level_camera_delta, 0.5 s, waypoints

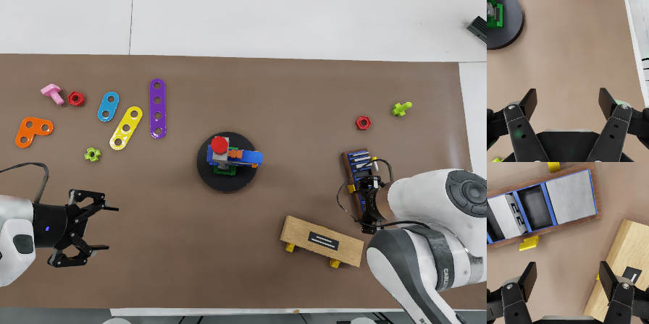R 333 678 -17, 1 100 -8, -6 -8 -100, 75. L -285 562 -61, 42 90 -13, -15 -7 -99, 79. Camera 765, 2 99 16, 100 -2 0

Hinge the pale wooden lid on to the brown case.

R446524394494531503499 L500500500499500499501
